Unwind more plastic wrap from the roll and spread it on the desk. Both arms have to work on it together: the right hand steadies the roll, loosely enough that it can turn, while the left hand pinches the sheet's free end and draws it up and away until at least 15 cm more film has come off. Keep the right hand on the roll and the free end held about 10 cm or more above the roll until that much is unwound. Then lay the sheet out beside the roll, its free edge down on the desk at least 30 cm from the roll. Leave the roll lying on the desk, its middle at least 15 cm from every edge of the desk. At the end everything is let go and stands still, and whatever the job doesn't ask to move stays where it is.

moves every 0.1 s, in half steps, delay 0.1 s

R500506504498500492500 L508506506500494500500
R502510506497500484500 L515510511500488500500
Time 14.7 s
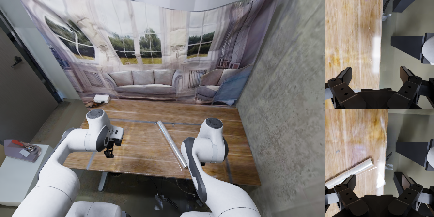C549 R551713343501600500496500400085e543628224 L427713352504600498495498400085e419628235

R503520512494500466500 L531522522500476500494
R507532518491498452500 L546534532498466500494
R507542524491496446500 L556546539496460498491
R509548526491496444500 L560554541494458498500
R512550527491494444494 L558558543494456496493
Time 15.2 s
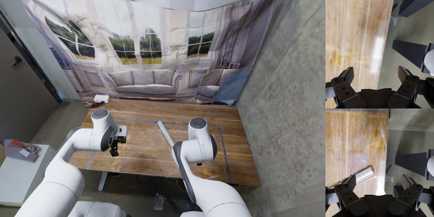C549 R550716344525597498498499400085e539627228 L433715356503600501513500401076e420626239

R514550527491492446494 L557556545494454496500
R513548525493488448493 L555552545494454496492
R511546525493486450500 L553550547494454496500
R509544524495484454500 L553550547494456496493
R507546522496482456500 L555550547494456496500
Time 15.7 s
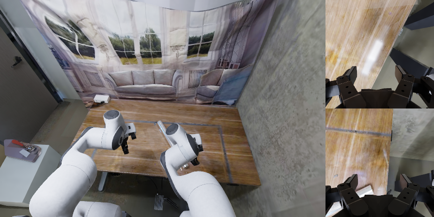C549 R551722347553585498503496400079e535624237 L442723362504600501537499407068e423623248

R507548522496478458500 L555552545494456496493
R507550518496476460500 L555554545494454496500
R507554514498474462495 L555554545494454496493
R507556512498472464495 L556554543496454496500
R507556510498468468494 L556556543496454496493
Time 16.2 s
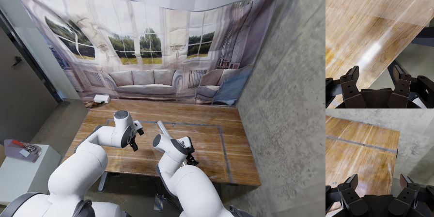C549 R551728350573568507516492402076e532622247 L451730368504600501561499420060e426621260

R506556508496466470500 L556556543496454496500
R504556506497464474500 L556558541494456494492
R504556504495462476500 L554558541494456494500
R504556502495460480500 L554558541494456496500
R504558500493460482500 L552560541496454496500
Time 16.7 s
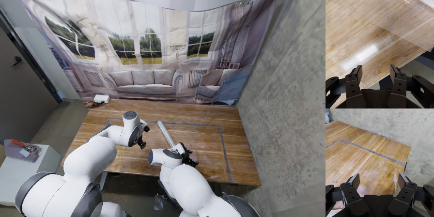C549 R551736351581553524536487408072e531622253 L460738374505600502580497440050e428620272

R504558496493458486500 L552560541496456498500
R502558494491458488500 L548562541496456498500
R502560492489456491500 L548562541496458500500
R501560490488456493500 L548562541496458500500
R501560488486456497500 L548564539496458498500
